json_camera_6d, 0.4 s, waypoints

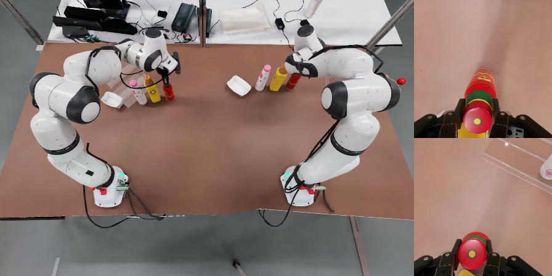R 561 -413 1262, 37 18 91, 37 87 -32, 36. L -235 -324 1227, -1 35 94, 21 91 -34, 37. Camera 1213, 1 -35 -94
{"right": {"position": [0.561, -0.413, 1.262], "rotation": [0.850, -0.461, -0.254, 0.374, 0.869, -0.324], "gripper": 0.036}, "left": {"position": [-0.235, -0.324, 1.227], "rotation": [0.978, -0.193, 0.082, 0.210, 0.915, -0.345], "gripper": 0.037}}

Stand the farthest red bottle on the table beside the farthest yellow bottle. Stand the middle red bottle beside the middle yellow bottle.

{"right": {"position": [0.562, -0.413, 1.262], "rotation": [0.850, -0.461, -0.254, 0.374, 0.869, -0.324], "gripper": 0.064}, "left": {"position": [-0.234, -0.325, 1.227], "rotation": [0.978, -0.193, 0.081, 0.209, 0.915, -0.344], "gripper": 0.064}}
